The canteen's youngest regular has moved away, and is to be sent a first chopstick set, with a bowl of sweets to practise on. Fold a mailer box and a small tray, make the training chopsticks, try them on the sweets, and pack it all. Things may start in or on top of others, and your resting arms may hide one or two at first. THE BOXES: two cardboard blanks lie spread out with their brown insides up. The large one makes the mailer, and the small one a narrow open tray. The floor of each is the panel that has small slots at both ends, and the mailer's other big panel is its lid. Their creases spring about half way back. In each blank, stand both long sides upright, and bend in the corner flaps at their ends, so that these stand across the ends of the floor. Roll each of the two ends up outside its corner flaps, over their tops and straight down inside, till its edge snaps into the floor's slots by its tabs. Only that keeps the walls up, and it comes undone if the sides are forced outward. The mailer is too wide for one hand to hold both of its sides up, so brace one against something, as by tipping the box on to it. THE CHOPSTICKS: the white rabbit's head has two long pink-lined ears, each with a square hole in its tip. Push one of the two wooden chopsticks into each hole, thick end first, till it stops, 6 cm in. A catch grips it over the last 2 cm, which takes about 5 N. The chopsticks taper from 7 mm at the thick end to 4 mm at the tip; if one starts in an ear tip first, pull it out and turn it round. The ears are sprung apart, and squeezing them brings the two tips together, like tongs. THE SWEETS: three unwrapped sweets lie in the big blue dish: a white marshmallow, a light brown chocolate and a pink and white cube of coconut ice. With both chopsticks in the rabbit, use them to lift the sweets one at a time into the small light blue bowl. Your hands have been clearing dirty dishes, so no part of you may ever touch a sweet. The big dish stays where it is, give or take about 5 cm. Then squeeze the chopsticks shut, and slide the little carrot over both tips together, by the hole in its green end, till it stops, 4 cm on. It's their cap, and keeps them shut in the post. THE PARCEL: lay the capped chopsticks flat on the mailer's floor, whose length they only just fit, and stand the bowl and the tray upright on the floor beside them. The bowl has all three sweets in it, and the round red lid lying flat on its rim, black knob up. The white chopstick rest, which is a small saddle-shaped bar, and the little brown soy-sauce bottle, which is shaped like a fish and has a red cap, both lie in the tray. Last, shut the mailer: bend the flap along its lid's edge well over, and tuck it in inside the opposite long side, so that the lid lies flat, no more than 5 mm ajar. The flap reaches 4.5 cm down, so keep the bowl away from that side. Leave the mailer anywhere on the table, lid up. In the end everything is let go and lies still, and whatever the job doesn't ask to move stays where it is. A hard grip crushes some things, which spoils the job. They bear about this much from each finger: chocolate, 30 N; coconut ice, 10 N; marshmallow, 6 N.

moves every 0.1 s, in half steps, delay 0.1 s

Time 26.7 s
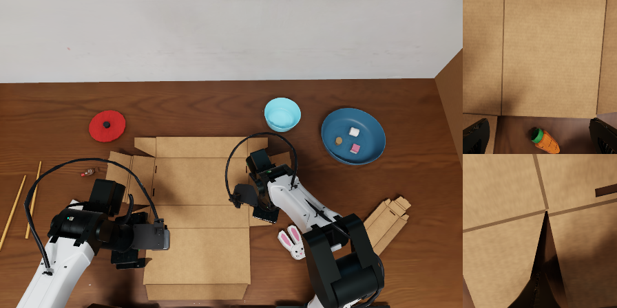C565 R525722305502600499526501597000 L450696278534594501505499400071

R497500494
R497500494
R497500494
R497500494
R500500494
R499500496
R499500496
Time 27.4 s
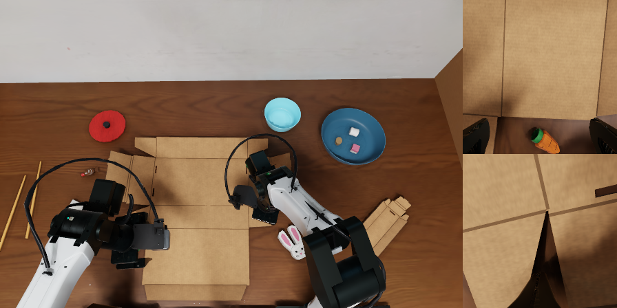C565 R525722305502600499527500596000 L450696278534594501505499400071

hold
hold
hold
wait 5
R500472503
R501444507
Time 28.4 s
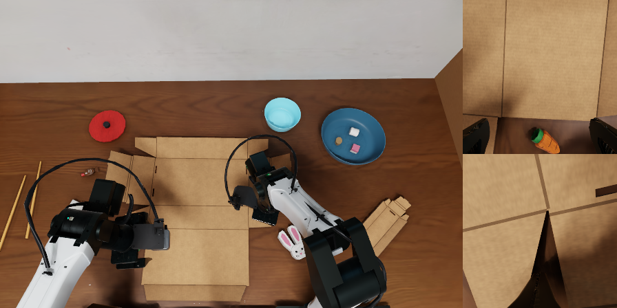C565 R525722304502600499527500596000 L450696278534594501505499400071

R509418514504506504514
R511402528513512507507
R542398517524538513517
R572400507533564515512
R593414491535580518524
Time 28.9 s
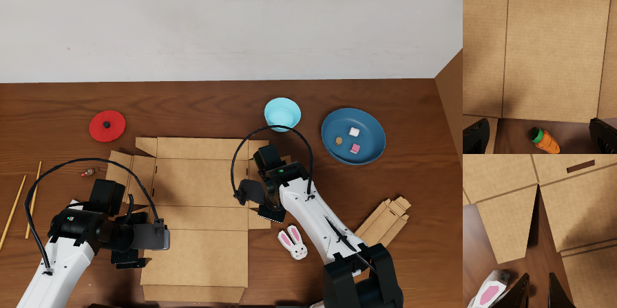C565 R529706304499600505536495593016 L450696278534594501505499400071

R600438476530586518517
R600462470528588520525
R599472474530588521518
R599480474530588521525
R599486474528586523517
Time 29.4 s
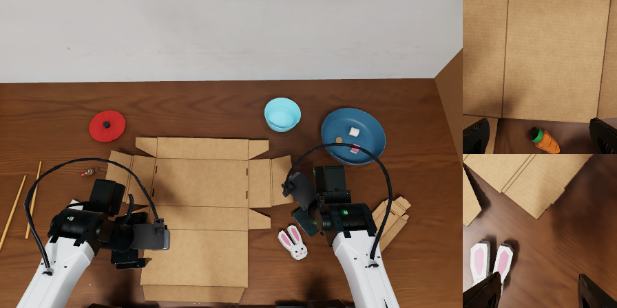C565 R551693299499594534582481555058 L450696278534594501505499400071

R597498473528586523529
R597504473530584524521
R599516471531584525510
R597522470531584525500
R596534469530582527500
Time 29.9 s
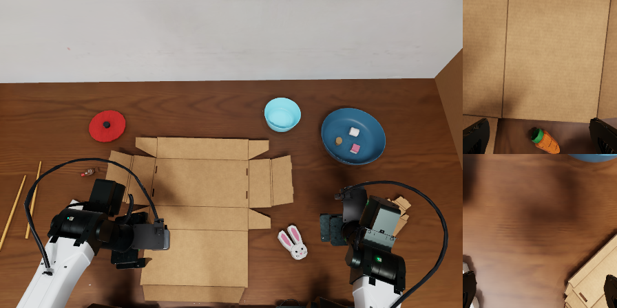C565 R573692293515583554599486494091 L450696278534594501505499400071

R595542470531582528500
R595558467531582528500
R593572466533582530500
R575578467527570527500
R556584472518556527500
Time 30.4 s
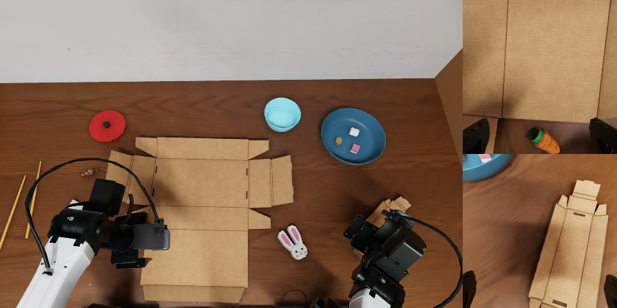C565 R595700288539569561581505442091 L450696278534594501505499400071

R530576479509534523500
R513564482503520517500
R504540487499510510500
R503522492497506508500
R503514494497504506500
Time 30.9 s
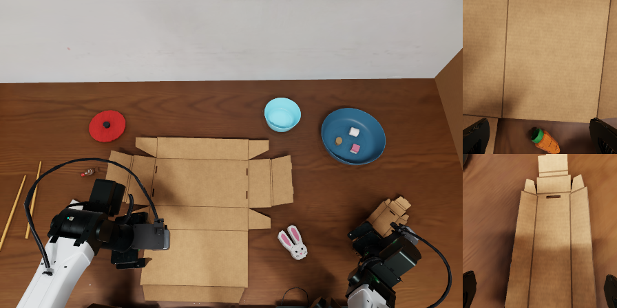C565 R600711286544569558568516429091 L450696278534594501505499400071

R504510496499504504500
R504510496
R504512496
R503512494
R503512494496502504500
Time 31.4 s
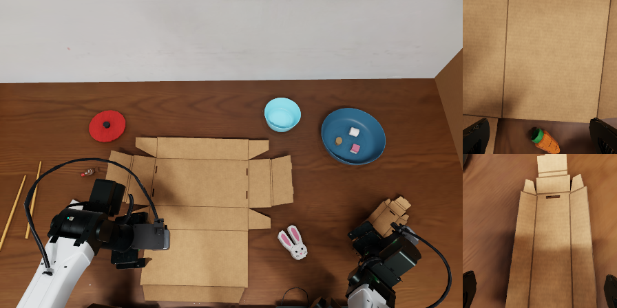C565 R600711286544569558568517428091 L450696278534594501505499400071

R503512494496502504500
R503512494
R503512494
R503512494
R503512494
R503512494
R504508496
R503502497
hold
